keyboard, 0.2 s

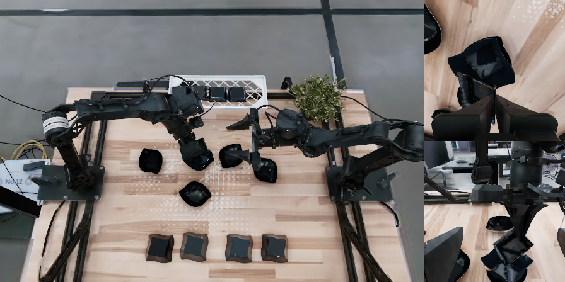R 57 842 382, -98 18 2, 2 1 100, 79. L -67 938 418, 35 93 -5, -36 18 92, 2. Camera 1049, 0 91 41, 100 0 0

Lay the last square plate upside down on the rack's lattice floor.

R> d7 r9 w1 i1 q1 j3 L> d10 r15 s2 i6 e12 l10 x2
